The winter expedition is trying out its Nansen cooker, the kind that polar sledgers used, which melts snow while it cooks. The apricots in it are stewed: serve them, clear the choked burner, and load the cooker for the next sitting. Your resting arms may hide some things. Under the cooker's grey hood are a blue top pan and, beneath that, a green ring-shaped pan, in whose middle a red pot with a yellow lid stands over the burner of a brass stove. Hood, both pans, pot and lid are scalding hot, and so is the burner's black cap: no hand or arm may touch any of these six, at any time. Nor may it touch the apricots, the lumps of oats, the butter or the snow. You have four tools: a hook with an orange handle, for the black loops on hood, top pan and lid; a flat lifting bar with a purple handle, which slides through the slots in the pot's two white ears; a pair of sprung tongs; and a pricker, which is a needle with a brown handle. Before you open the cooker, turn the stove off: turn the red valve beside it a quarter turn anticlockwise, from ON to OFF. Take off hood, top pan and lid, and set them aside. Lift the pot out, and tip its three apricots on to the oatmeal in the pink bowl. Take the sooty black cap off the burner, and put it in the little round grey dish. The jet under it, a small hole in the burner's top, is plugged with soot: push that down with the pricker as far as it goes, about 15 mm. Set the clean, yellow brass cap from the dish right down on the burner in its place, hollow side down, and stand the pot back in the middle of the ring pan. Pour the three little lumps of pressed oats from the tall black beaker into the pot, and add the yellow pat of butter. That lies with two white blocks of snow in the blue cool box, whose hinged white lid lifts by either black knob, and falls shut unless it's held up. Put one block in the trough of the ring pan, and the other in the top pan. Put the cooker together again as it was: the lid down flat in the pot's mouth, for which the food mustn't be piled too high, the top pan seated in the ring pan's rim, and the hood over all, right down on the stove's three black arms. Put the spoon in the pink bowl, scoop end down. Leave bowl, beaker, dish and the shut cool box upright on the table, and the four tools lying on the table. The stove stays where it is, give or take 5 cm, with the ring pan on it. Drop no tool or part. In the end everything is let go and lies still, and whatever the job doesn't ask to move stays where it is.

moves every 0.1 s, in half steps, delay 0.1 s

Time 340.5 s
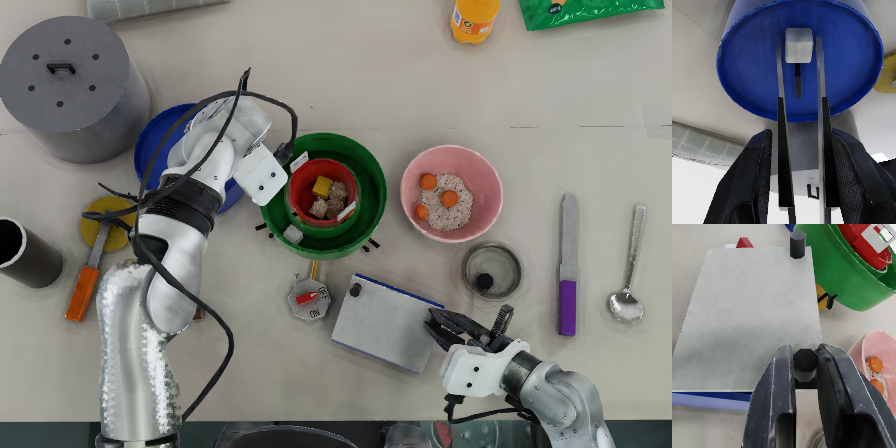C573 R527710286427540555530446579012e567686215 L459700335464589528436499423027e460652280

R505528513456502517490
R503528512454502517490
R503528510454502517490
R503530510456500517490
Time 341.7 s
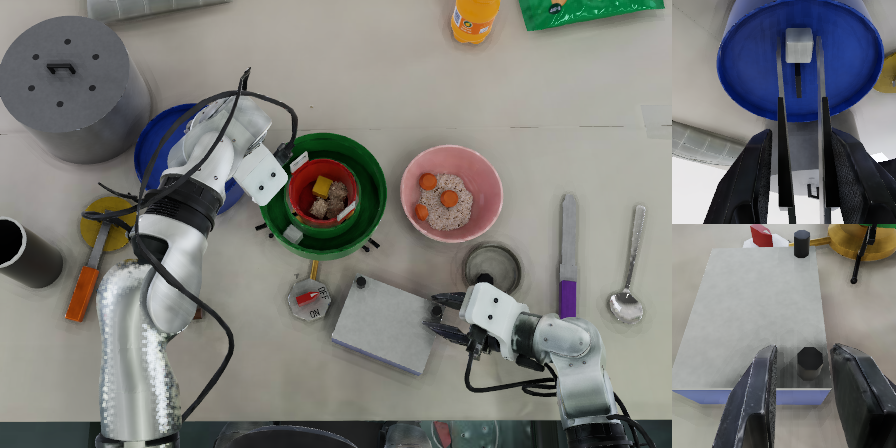C573 R528720289418547531536501593029e567688228 L459700335464589528436499423027e460652280

R499496508
R499496508
R499496508
R514472502
R528450497
R545440491
R546436499512502503500
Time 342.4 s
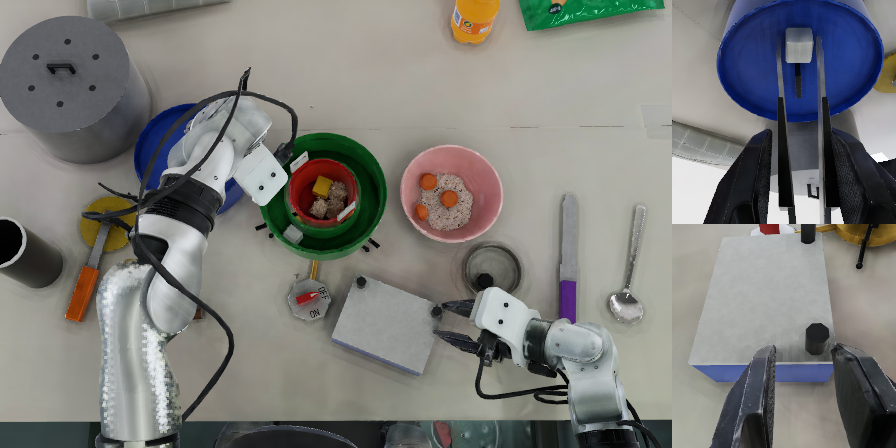C573 R532719286419550529536505593030e568685227 L459700335464589528436499423027e460652280

R545444503514502502500
R539452508514502502500
R522462514512502503500
R520468514512502501500
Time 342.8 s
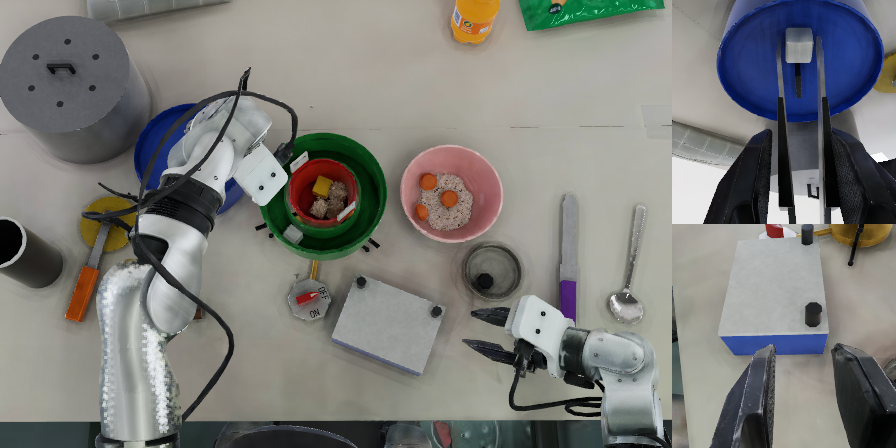C573 R540713283418549529536505593030e570681224 L459700335464589528436499423027e460652280

R521470512512502501500
R523472512512502499500
R520472514512502499500
R518472514512502499500
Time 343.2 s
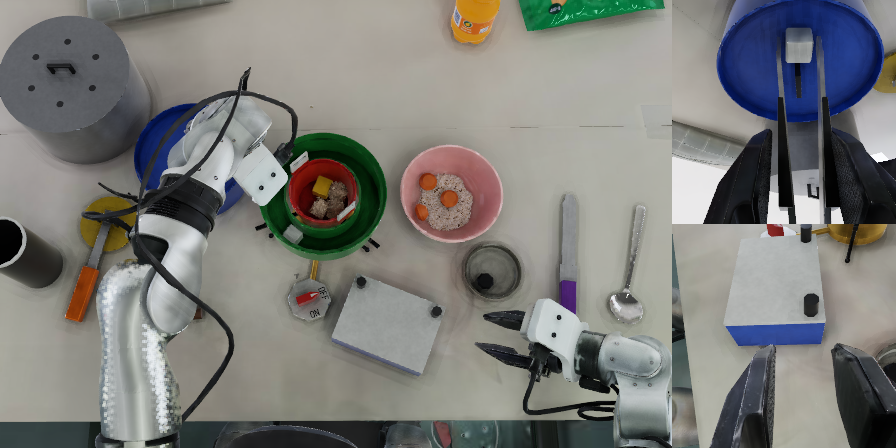C573 R543712281418549529536505593030e571680223 L459700335464589528436499423027e460652280

R518474514512502501500
R518474514512502501500
R516474514512502501500e506480503
R510476515512502499500e506480503
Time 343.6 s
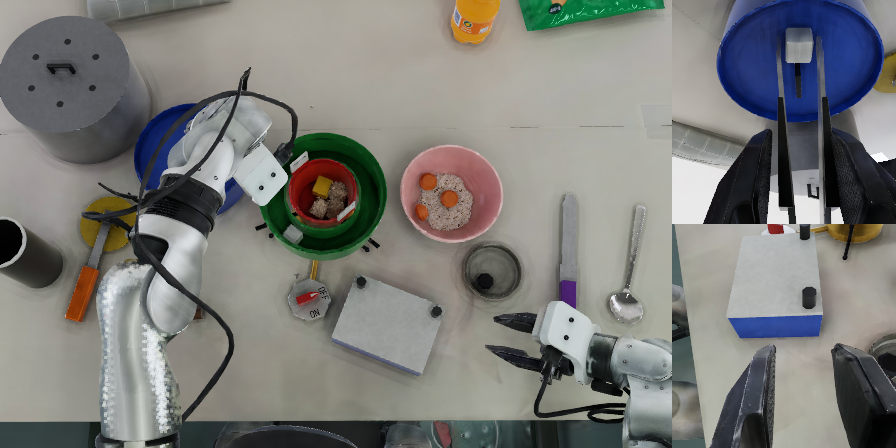C573 R546711281418549529536505593030e571679223 L459700335464589528436499423027e460652280

R504480516512502501500
R500484518512502501500
R500482520512502501500
R500482518510502501500
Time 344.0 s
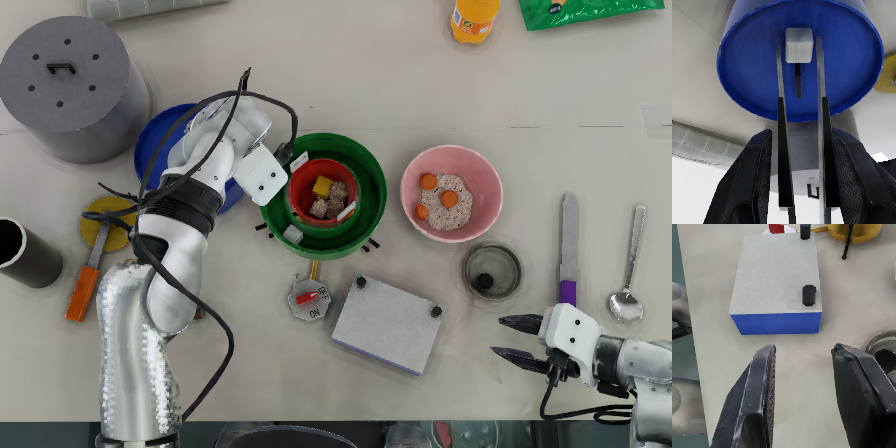C573 R547710280418549529535505593030e572677223 L459700335464589528436499423027e460652280

R500482520512502501500
R500486516510502501500
R501490510506502499500
R501494506
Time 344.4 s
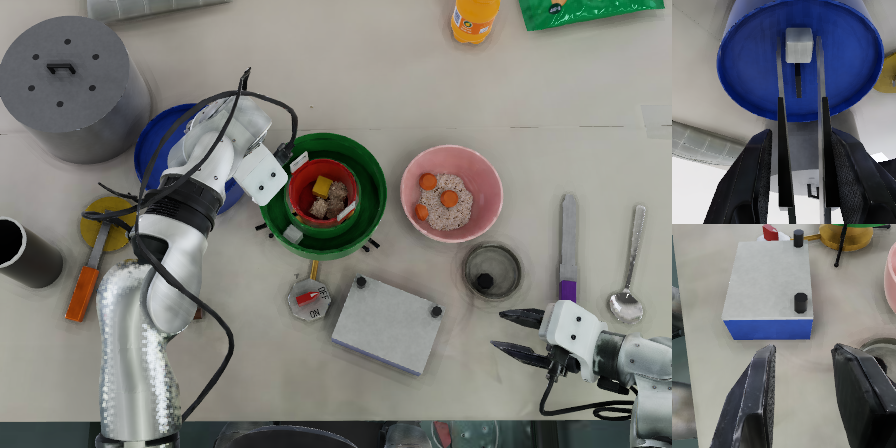C573 R547709282418548531536501593030e572677223 L459700335464589528436499423027e460652280

R498496502
hold
hold
hold
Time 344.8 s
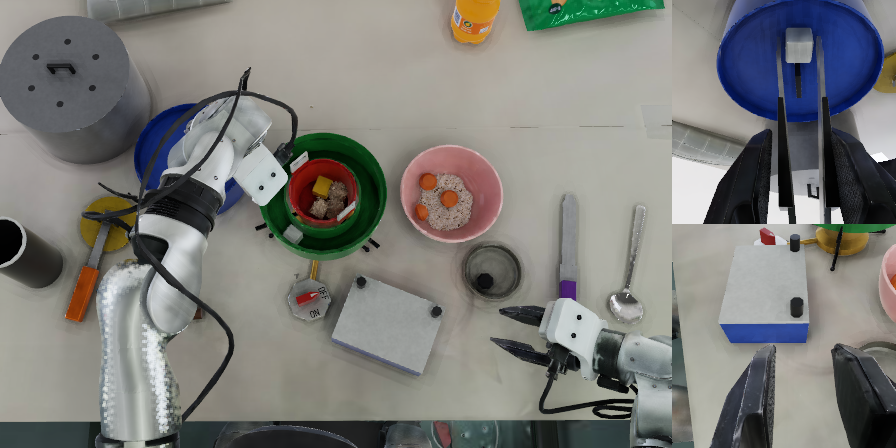C573 R546708282418547532536500593030e572677223 L459700335464589528436499423027e460652280

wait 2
L500470498
L500438496500502498500
L496448480488500483500
L492476463479498470500
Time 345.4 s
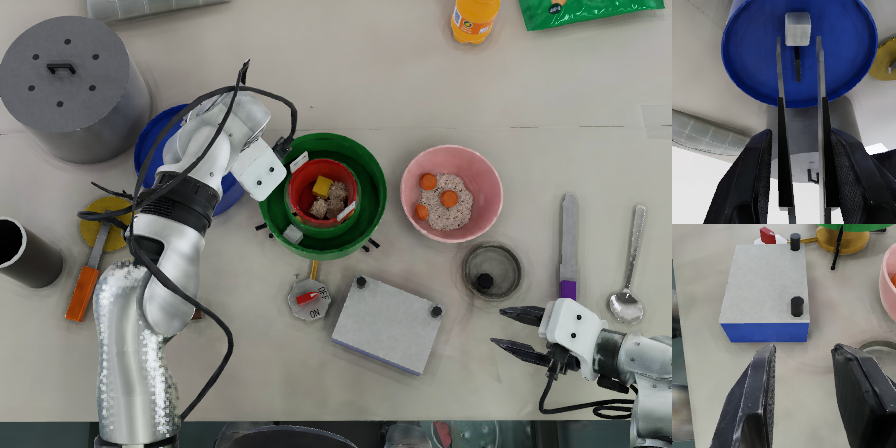C573 R547708282418548532536501593030e572677223 L459694334465589528436499424027e460650279

L497496452472498463500
L504504447470500461500
L516508446471502459500
L516512444471500459500
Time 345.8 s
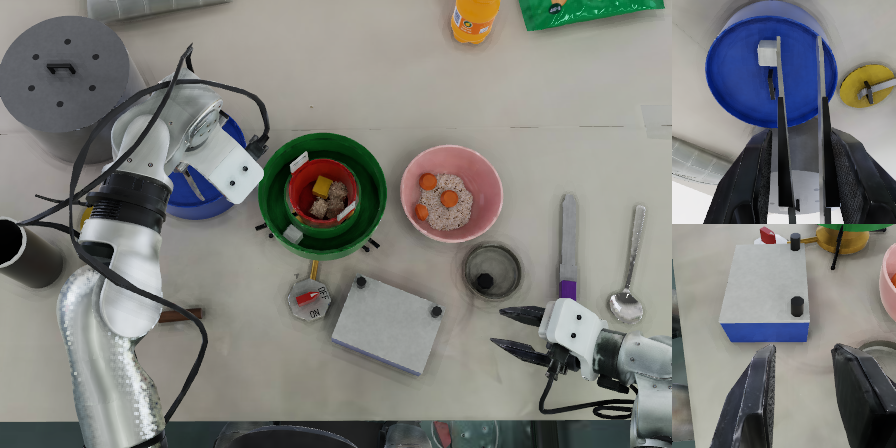C573 R547708282418548532536501593030e572677223 L456692327483598514438500421027e453648278

L524514441471500459500
L530512442473500457500
L532514440473500457500
L536516440473500457500
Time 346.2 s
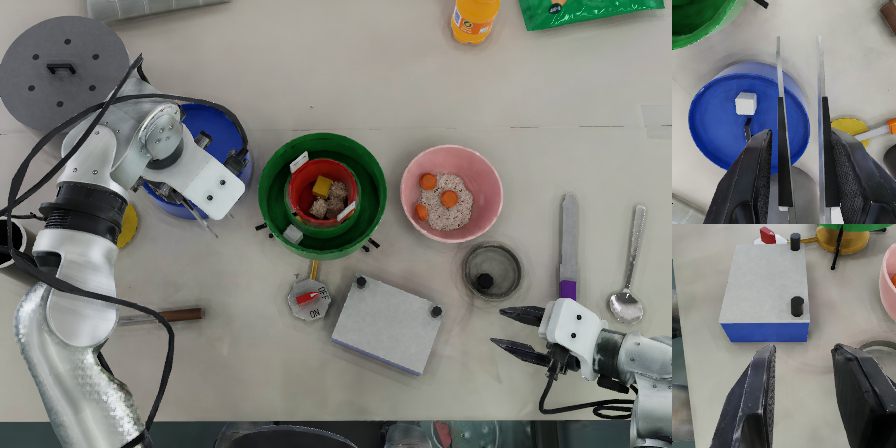C573 R547708282418548532536501593030e572677223 L457693317505600498441502420027e444647275

L539520435473500457500
L543520435475498454500
L547522433477496452500
L549522432477498452500
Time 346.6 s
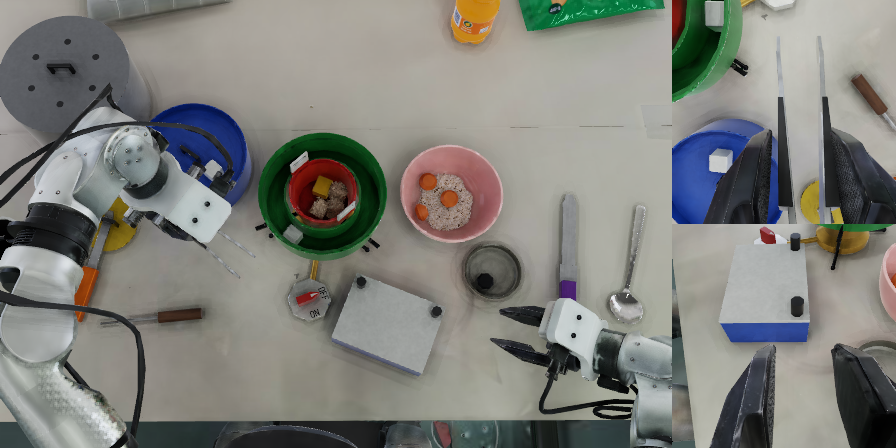C573 R547708282418548532536501593030e572677223 L461697306529594484444503417027e436648271

L553526430477498454500
L555526428479498452500
L543516451486498467500
L541518453487498469500
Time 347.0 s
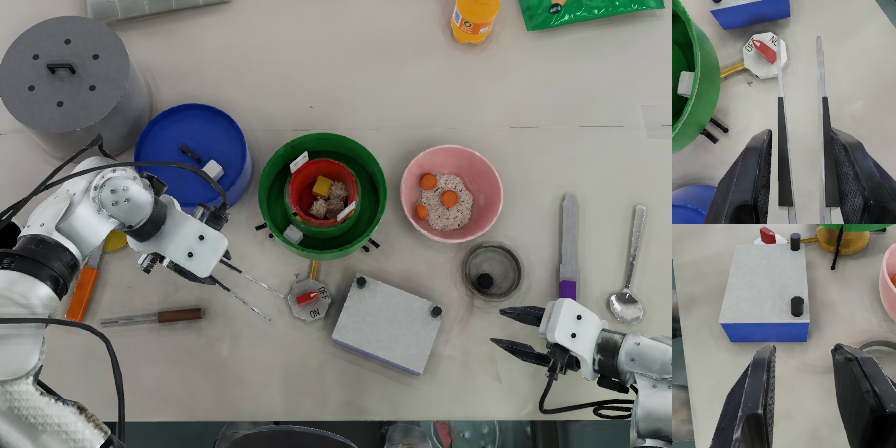C573 R547708282418548532536501593030e572677223 L467702295551582475449505414027e429651267

L545526449484496467500
L541524449484496467500
L545524451487496469500
L549530450485494469500
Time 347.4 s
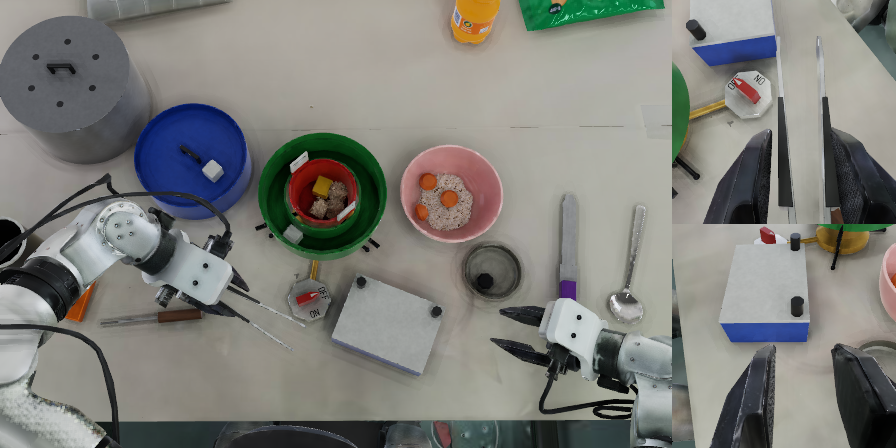C573 R547708282418548532536501593030e572677223 L472708287563572470453506412027e426654266

L551532448485492469500
L553536452485492471500
L553538454485492473500
L551540454484492478500
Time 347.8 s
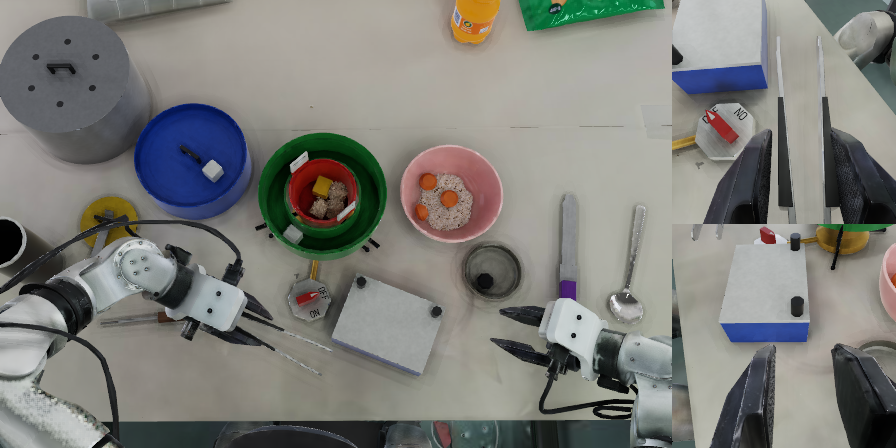C573 R547708282418548532536501593030e572677223 L479715279574559469458504409027e426660267

L533520472490494485500
L526520479493496489500
L522526482495496488500
L522530482493496489500
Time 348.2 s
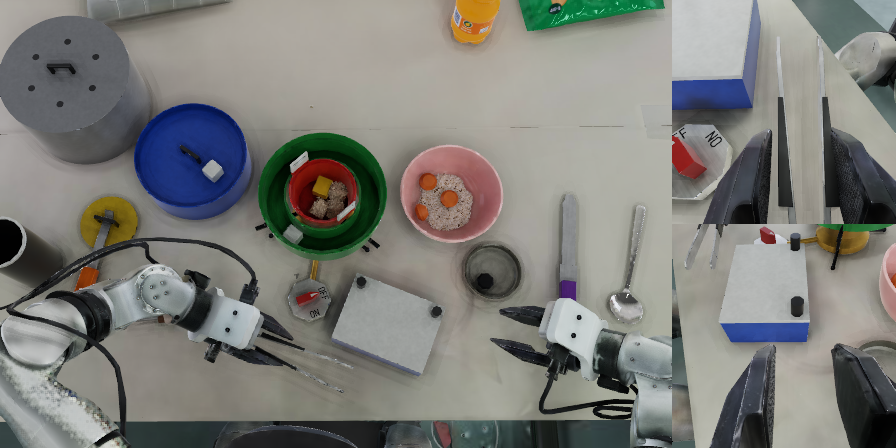C573 R547708282418548532536501593030e572677223 L484720275579553468462502408027e428665268

L519524490497496490500
L517516492497496492500
L513510493497498492500
L509508493497498494500
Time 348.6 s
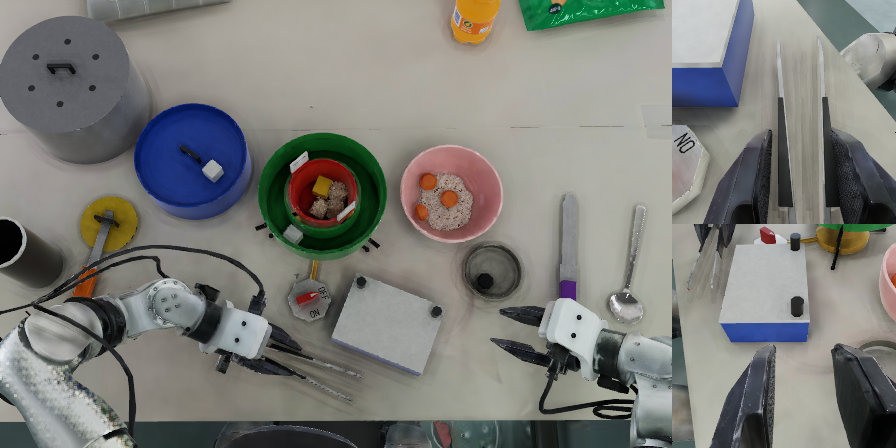C573 R547708282418548532536501593030e572677223 L487727273581549468463500407027e430671270

L508510495497498494500
L508510495
L508512495497500494500
L506508495
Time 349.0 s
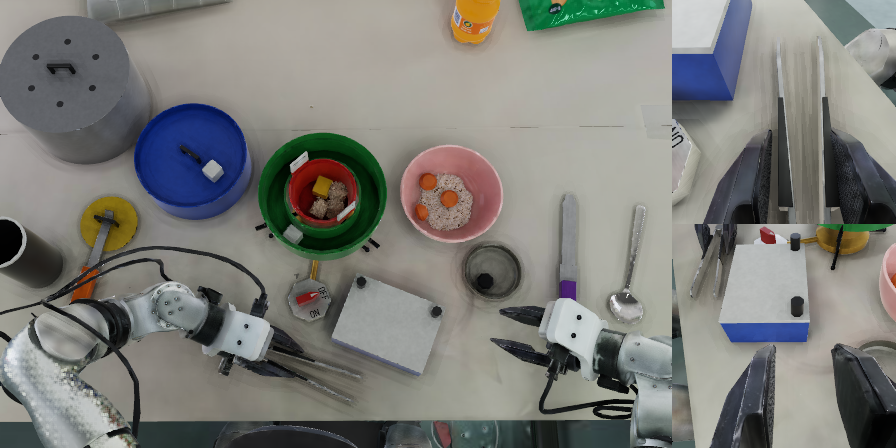C573 R547708282418548532536501593030e572677223 L487730272581549468463500407027e431673270

L506502495
L504498496
L504498496496498496519
L504498496496498496519
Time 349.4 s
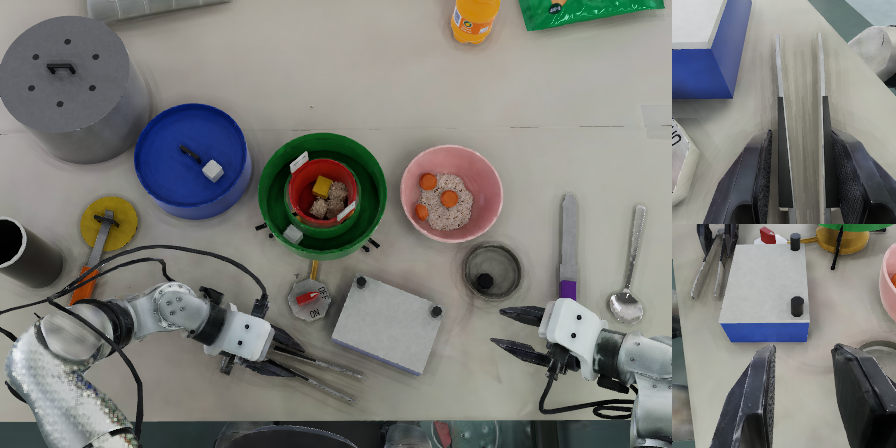C573 R547708282418548532536501593030e572677223 L487731273581548468463501407032e431675270

L505498493496498496510
L508496497
L504498498
L504498498
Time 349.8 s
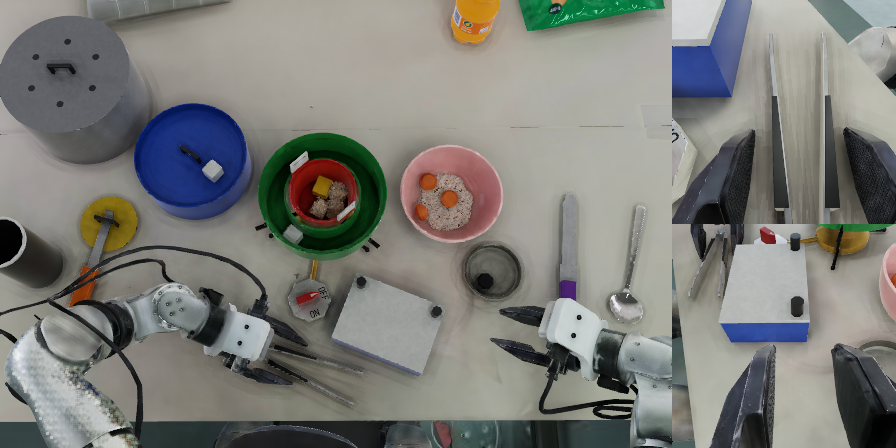C573 R547708282418548532536501593030e572677223 L488731272582548468463500407046e431675270

hold
hold
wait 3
L490468503
L483436506
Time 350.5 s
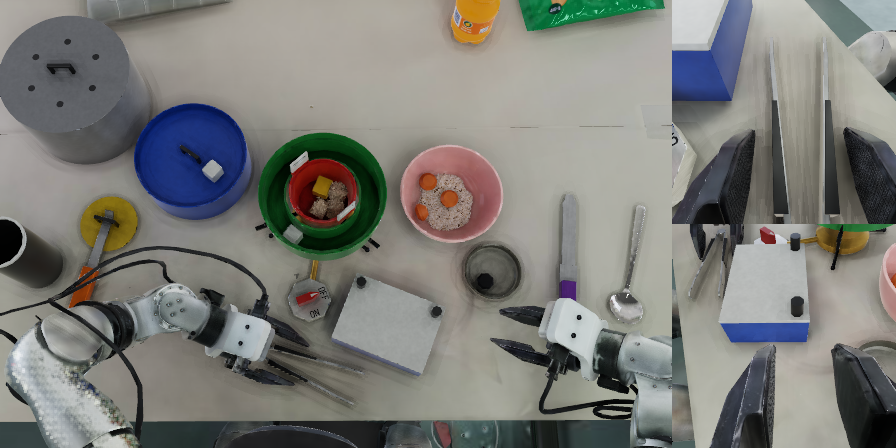C573 R547708282418548532536501593030e572677223 L488730272582547468464500407046e431674269

L466440504497488492486
L455464497490478485486
L448484502490468479493
L445494512492464479500
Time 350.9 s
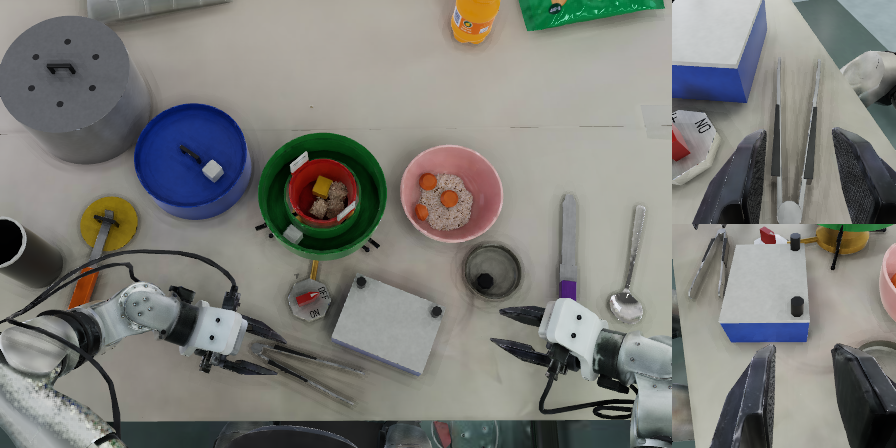C573 R547708282418548532536501593030e572677223 L481721273587542475473499404033e425669265

L440500521494460483500
L435498527497458486500
L431496534497456490500
L429498534497456492500
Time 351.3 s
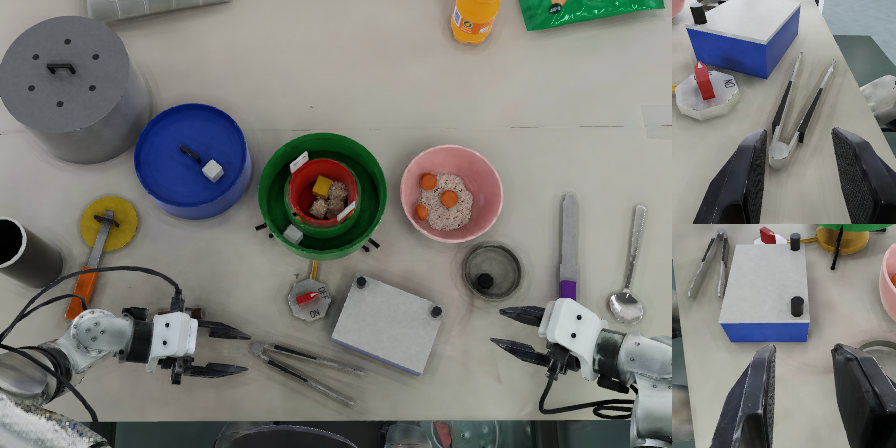C573 R547708282418548532536501593030e572677223 L471721275595531495497493400033e421673259

L425496536497456494500
L421494537498454496500
L417492537500454500500
L417492535500454500500
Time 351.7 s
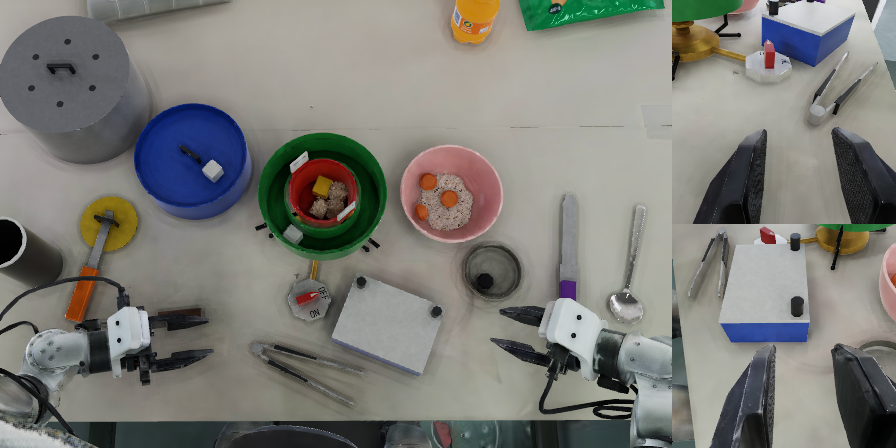C573 R547708282418548532536501593030e572677223 L459721281594527521524489404033e418674254

L415490533500454502500
L415490531502454502500e484494460
L415488529502454504500e483496452
L419484531506456503500
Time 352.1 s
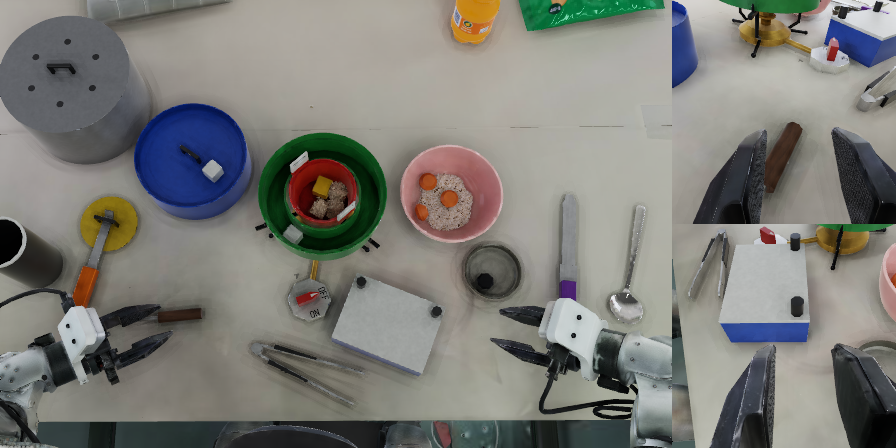C573 R547708282418548532536501593030e572677223 L445720286585527546550487415033e416674248

L423476536510458503500
L423480530509456505500
L425484528507454507500
L430486526505456508500
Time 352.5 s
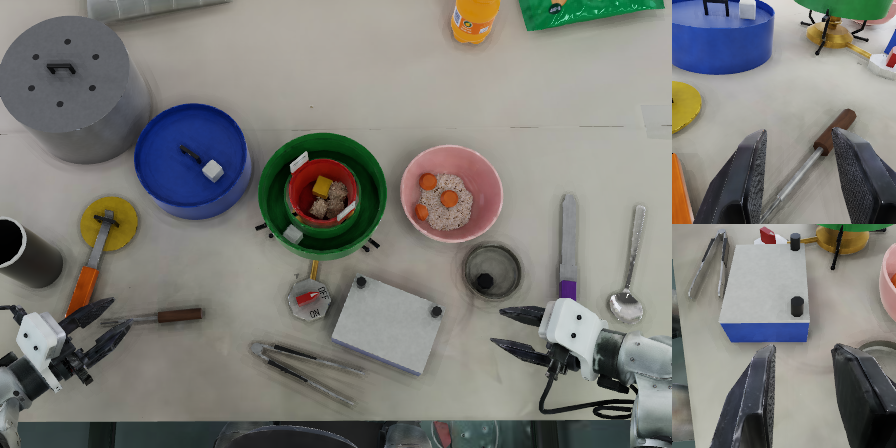C573 R547708282418548532536501593030e572677223 L432719289569526568572489432033e413673240

L455490515503472506500
L461496510501474508500
L460502506497472510500
L464506500495474511500
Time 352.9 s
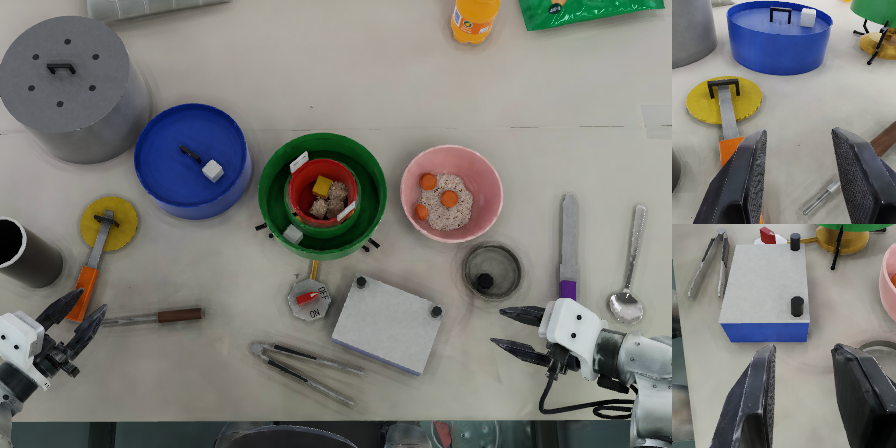C573 R547708282418548532536501593030e572677223 L424717293553526581585491448033e413672237

L468512497493476513500
L473514495493478513500e498490482
L477516492491480513500e498490482
L486508500495486511500
